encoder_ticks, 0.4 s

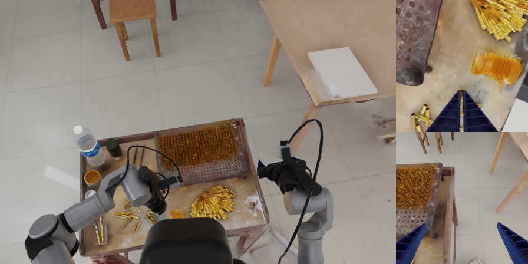R joints -9 -26 -21 -125 -38 78 -94, 455 -339 194, 79 11 -60, 13 -99 -1, 103. L joints -51 45 -50 -104 62 81 93, 354 83 71, 7 -25 -96, -91 -42 4, 6. Camera 6 -50 1248, 48 -2 -88, -6 -100 -2
1946,1747,1809,629,1620,2937,974,103,1465,2555,1484,861,2755,2971,3108,6

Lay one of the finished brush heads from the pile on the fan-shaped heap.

1946,1747,1809,629,1620,2937,974,103,1423,2431,1467,920,2695,3002,2997,2
